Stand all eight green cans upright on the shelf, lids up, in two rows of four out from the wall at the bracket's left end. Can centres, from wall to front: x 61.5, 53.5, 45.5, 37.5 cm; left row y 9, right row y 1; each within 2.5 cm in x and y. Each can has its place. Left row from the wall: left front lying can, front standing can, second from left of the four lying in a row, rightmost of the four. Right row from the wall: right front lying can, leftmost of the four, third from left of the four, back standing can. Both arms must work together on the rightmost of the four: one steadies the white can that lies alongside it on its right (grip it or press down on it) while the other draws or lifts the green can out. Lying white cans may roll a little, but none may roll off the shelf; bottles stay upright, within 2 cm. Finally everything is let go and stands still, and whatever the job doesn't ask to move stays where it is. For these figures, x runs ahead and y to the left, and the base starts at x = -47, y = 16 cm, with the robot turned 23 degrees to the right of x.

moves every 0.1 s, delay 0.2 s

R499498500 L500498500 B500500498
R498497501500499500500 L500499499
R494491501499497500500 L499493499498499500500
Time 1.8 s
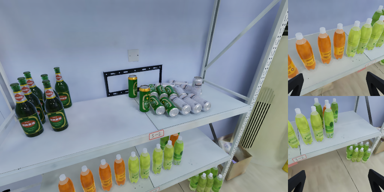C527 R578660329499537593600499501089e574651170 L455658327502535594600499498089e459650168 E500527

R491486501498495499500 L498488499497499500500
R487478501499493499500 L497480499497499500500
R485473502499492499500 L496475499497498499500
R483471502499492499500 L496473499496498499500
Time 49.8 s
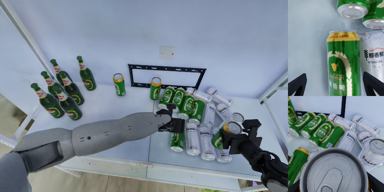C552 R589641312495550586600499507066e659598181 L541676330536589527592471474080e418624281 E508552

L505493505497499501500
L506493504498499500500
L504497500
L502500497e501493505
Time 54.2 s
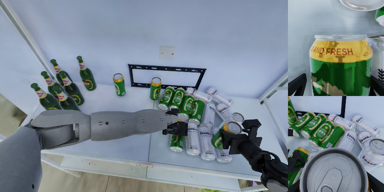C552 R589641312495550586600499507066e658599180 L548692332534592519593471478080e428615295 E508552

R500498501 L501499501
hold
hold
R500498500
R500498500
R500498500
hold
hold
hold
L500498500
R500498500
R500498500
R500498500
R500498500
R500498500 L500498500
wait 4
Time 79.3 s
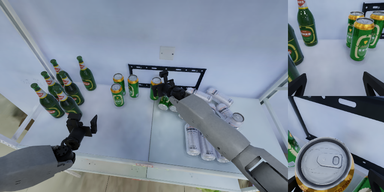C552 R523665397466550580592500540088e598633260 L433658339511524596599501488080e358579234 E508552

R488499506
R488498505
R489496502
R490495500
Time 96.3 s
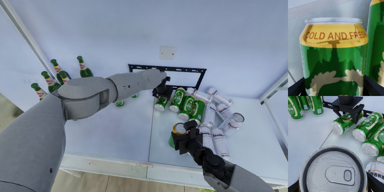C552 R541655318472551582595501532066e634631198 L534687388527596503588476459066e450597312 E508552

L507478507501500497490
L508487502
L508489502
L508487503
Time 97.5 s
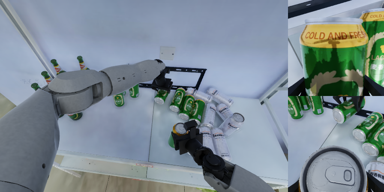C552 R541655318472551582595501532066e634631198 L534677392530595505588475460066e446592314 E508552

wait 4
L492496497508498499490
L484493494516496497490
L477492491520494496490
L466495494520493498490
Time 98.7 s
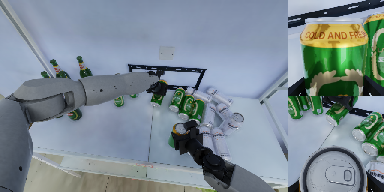C552 R541655318472551582595501532066e634631198 L525674389533586539591483461066e424594307 E508552

L479495490520494497490
L476497489519494497490
L477494491519494497490
L475490496521494497490
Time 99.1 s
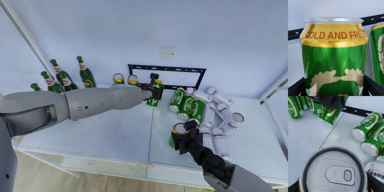C552 R541655318472551582595501532066e634631198 L518671386533571563592490463066e412599299 E508552

L476489496521494497490e482513477
L478491494521494497490e484516476
L477495491520494497490
L477498490520495497490
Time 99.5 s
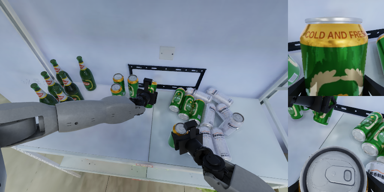C552 R541655318472551582595501532066e634631198 L510667384530549582595495468066e404603291 E508552

L478494492520495497490
L478491494521494496490e495517479
L477492495521494496490e497520477
L476495492522494496490
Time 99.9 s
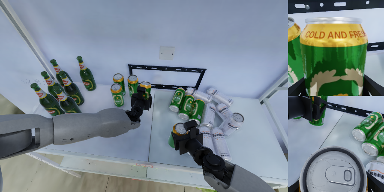C552 R541655318472551582595501532066e634631198 L502667381525525594597499474066e401608284 E508552

L474503490520495497490
L474505492519495497490
L480503500514497498490e506523477
L486504505508499498490e506523476
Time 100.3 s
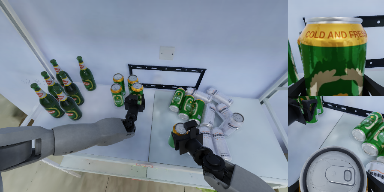C552 R541655318472551582595501532066e634631198 L491666380517496598598502483066e400615277 E508552

L488507504505500499490e505521477
L489514499
L493514496
L498506499e505511487
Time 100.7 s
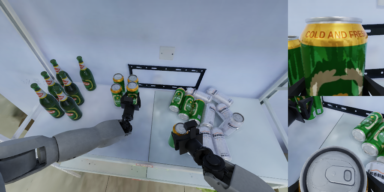C552 R541655318472551582595501532066e634631198 L485667383514486598599502486066e403622271 E508552

L499497503e506512486
L499501500
L501508495
L501505496
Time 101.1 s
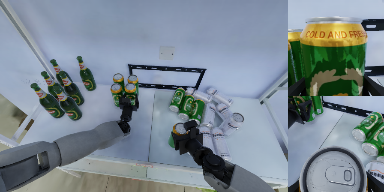C552 R541655318472551582595501532066e634631198 L483670384514485598599501486066e404626267 E508552

L501500498e506510487
L501501499e507512484
L501502495
L503503493
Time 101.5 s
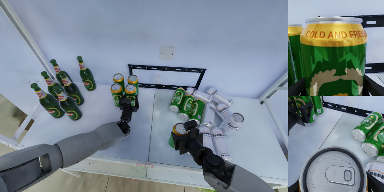C552 R541655318472551582595501532066e634631198 L482672385515485598599502486066e406628265 E508552

L503500495
L502500496
L502500496
L501500496
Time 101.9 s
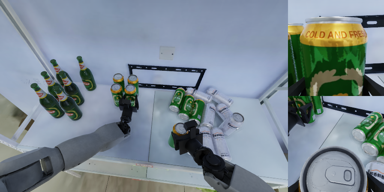C552 R541655318472551582595501532066e634631198 L482673384514485598599501486066e407630263 E508552

L501500497
L500500498
hold
hold
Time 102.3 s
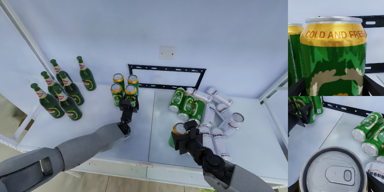C552 R541655318472551582595501532066e634631198 L483673384515484598599501485066e407631263 E508552

L500499500500500500515
L500499500500500500515
L500499500500500500514
hold
hold
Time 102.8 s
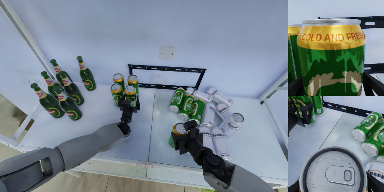C552 R541655318472551582595501532066e634631198 L483672384515484598599501485078e407631263 E508552

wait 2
L497496486
L495493471
L497492461498501501500
L494498459496501502500e480501464
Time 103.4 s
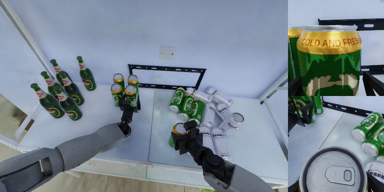C552 R541655318472551582595501532066e634631198 L484670382514483597599500485080e406630261 E508552

L506500467489503502500e485502467
L518502471483504502500e488501474
L529503474480506502500
L529503483480506503500
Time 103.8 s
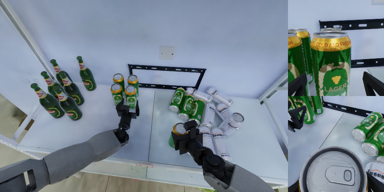C552 R541655318472551582595501532066e634631198 L484669370517492598599501483080e399630253 E508552

L528497493481505503500
L527493499482505503500e506500506
L530493503482506503500e512504508
L532497503482505502500
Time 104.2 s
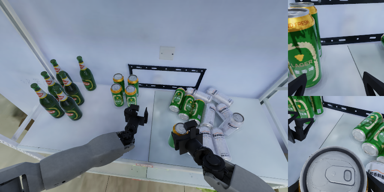C552 R541655318472551582595501532066e634631198 L496672362525522594597499475080e398629252 E508552

L538500504481506502500
L537496511481506502500
L535492520483505502500
L533491525484504502500e537505529
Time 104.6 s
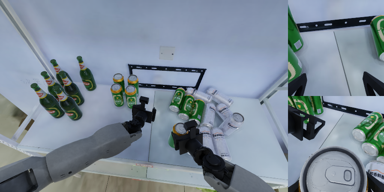C552 R541655318472551582595501532066e634631198 L509674362530548582595495468080e404631257 E508552

L534495524483505502500e541505528
L537497520483505501500
L537499519483505502500
L535497522483505502500
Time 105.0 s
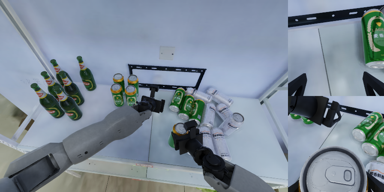C552 R541655318472551582595501532066e634631198 L521673371533567566593490464080e417633268 E508552

L534495525484505502500
L534494525484504502500
L533495523484504502500e541472544
L532496520486504502500e536468543
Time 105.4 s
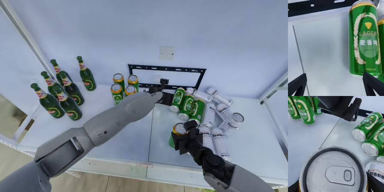C552 R541655318472551582595501532066e634631198 L533675377534583545590484461080e434631280 E508552

L522496517490504502500e525469537
L515493521491502502500e524471531
L513492518493502502500
L511494514494502502500
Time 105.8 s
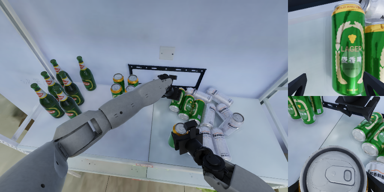C552 R541655318472551582595501532066e634631198 L545676382535590527589478459080e446623293 E508552

L512496508495502501500e514474521
L511497506495501501500
L505494510497500501500
L504494510497500500500e508477515
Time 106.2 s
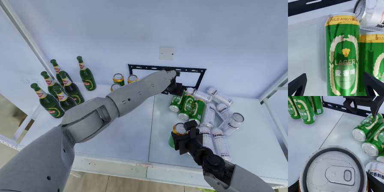C552 R541655318472551582595501532066e634631198 L549676385534593517588476459080e453615301 E508552

L505495507497501500500e507475516
L505494510498501501500
L504492510
L504493505e504485508
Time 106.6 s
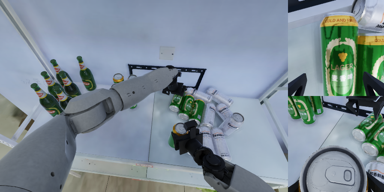C552 R541655318472551582595501532066e634631198 L551677387533594512588475459080e456608306 E508552

L501497500e500489506
L498497502
L499494505
L497498503
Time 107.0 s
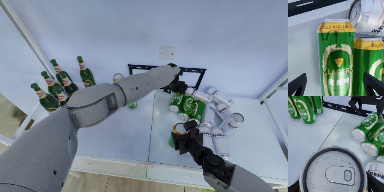C552 R541655318472551582595501532066e634631198 L553676388533594511587474459080e458604309 E508552

L498499501
hold
hold
L499498500
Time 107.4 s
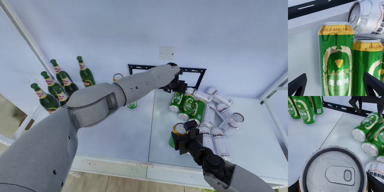C552 R541655318472551582595501532066e634631198 L553676388533594511587474459080e458604309 E508552

L500498500
L500498501
L500498501
L501497500
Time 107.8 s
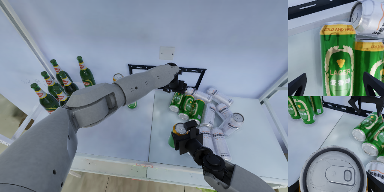C552 R541655318472551582595501532066e634631198 L552676389533594512588474459080e458604309 E508552

L501497500
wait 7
L504510501499499500500
R499498501 L508520503
R499498501 L507517502
L510512499e514490504
R499498500 L509513500e514488505
R500498501 L503507505
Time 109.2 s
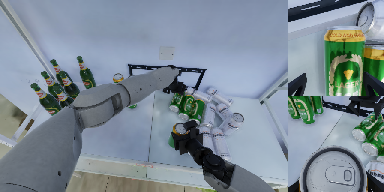C552 R541655317472551582595501532066e634631198 L553682390532594511588474460080e463604309 E508552

L503499507
L503501504
L503507502
L503509500e510493502
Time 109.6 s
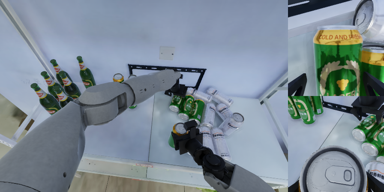C552 R541655318472551582595500532066e634631198 L556685390533594511588474460080e466602310 E508552

L504509499e510492502
L502505501
L503502502
L503506500
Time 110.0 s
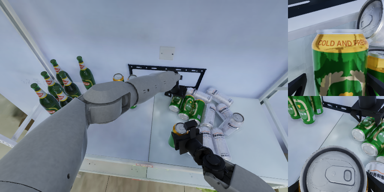C552 R541655318472551582595500532066e634631198 L556689391533594511588474460080e469601310 E508552

L503508499
L503506498
L502503497
L502502497
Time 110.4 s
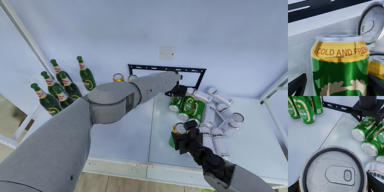C552 R541655318472551582595500532066e634631198 L557690392533594512588474460080e472601310 E508552

L502502497
L502502497
L501502496
L501501496
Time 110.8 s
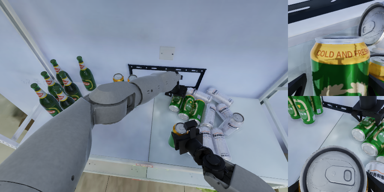C552 R541655318472551582595500532066e634631198 L557690393533594512588474460080e473601310 E508552

L500501498
L499502498
hold
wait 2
L500498500
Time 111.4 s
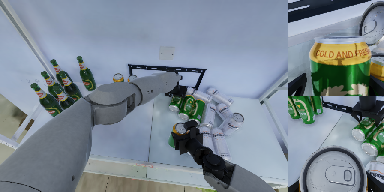C552 R541655318472551582595500532066e634631198 L557691392533594512588474460080e473601309 E508552

L500498501
L500498500
L501498500
L500498500
L500498500
L500498500
L500498501
L500498500
L501498500
L500498500
L500498500
L501498500
L500498500
L500498500499500500460
L500498500499500500460
L499498501500500500460
L498498501500500500460
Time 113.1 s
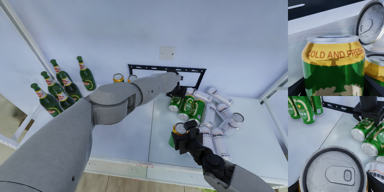C552 R541655318472551582595500532066e634631198 L558691392534593511588473460067e473601309 E508552

L498498501500500500460
L499498501500500500460
L496490498
L493483496
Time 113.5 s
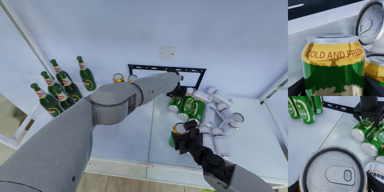C552 R541655318472551582595500532066e634631198 L558691392534594511588473460067e473601309 E508552

L490471500
L489461506
L494455512
L499454514502499497490
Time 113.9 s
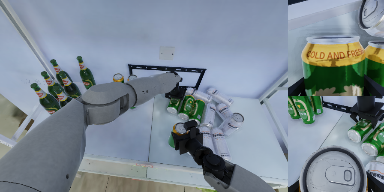C552 R541655318472551582595500532066e634631198 L554690387530595509588476460067e466601310 E508552

L502467512502499497490
L507480506501500497490e498486506
L507487503e501489505
L506486505
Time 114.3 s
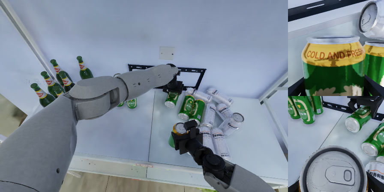C552 R541655318472551582595500532066e634631198 L550680391530595510589476461067e460598312 E508552

L508483507501499497490
L508484507501499497490
L506487505
L504492503
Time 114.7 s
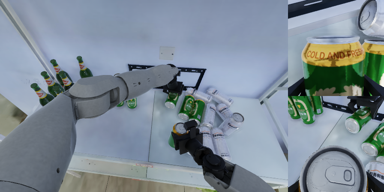C552 R541655318472551582595500532066e634631198 L551680390531595510589475461067e460596313 E508552

L502496501
hold
hold
hold
